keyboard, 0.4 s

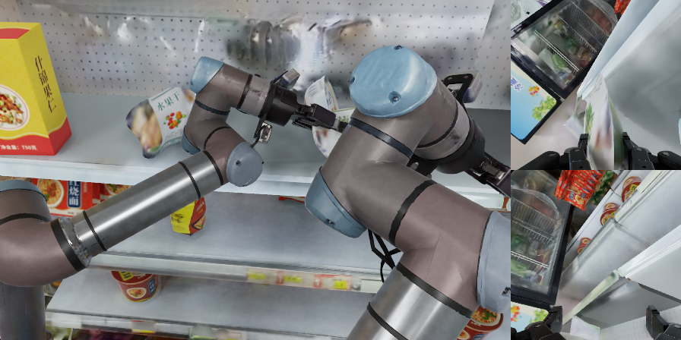R 336 385 514, 67 64 37, -48 0 88, 88. L 178 472 784, 93 36 -7, -18 60 78, 37. Camera 877, 0 59 80, 100 0 0

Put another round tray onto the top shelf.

L> d1 f2 s1 i14 e5 l2 x37
